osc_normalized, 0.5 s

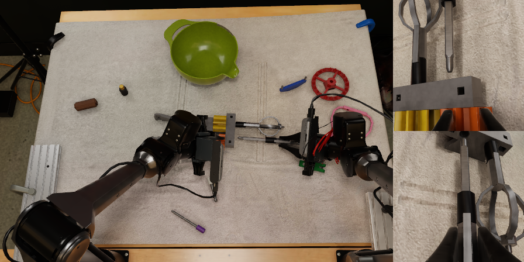R 302 -145 40, 35 76 -54, 89 -9 45, 14. L 296 24 55, 33 -60 -73, -89 8 -46, 18. Camera -33 17 968, 37 6 -93, 0 -100 -7

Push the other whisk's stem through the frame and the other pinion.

[0.019, 0.001, 0.000, 0.000, 0.004, 0.024, 1.00, 0.048, -0.010, 0.002, 0.001, -0.003, 0.004, 1.00]
